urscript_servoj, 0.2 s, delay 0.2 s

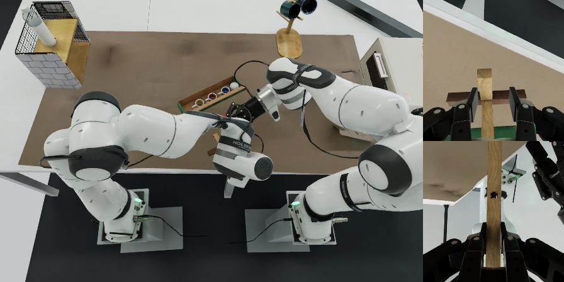R joints 19 -15 7 -149 73 104 47, 243 -26 189, -44 81 -40, -88 -48 -1, 19. L joints -52 9 -34 -128 37 117 48, 175 -44 46, 42 26 -87, -46 89 5, 43. Camera -203 21 1079, 40 0 -92, 1 -100 0
servoj([0.3397, -0.2628, 0.1292, -2.5963, 1.2789, 1.8107, 0.8210]) # right
rq_move(201) # right
servoj([-0.9119, 0.1579, -0.5884, -2.2335, 0.6483, 2.0477, 0.8304]) # left
rq_move(131) # left

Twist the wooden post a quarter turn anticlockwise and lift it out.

servoj([0.3335, -0.2550, 0.1185, -2.6002, 1.2716, 1.7912, 0.8073]) # right
rq_move(254) # right
servoj([-0.9106, 0.1944, -0.5655, -2.2411, 0.7276, 2.0976, 0.7679]) # left
rq_move(132) # left
